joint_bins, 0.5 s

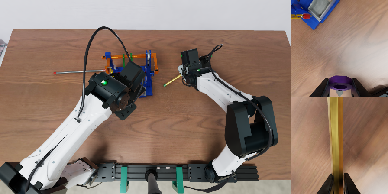R joints 16 110 70 -18 16 69, 455 -177 72, 56 -14 -82, -73 -56 -40, 11. L joints -35 85 82 -81 -9 11, 238 120 207, 18 7 -98, -69 -70 -18, 24. Camera 60 34 796, 34 -1 -94, 0 -100 1

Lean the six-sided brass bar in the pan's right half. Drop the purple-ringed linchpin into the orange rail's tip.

140 82 63 195 134 74 0 150 117 151 151 154 118 0
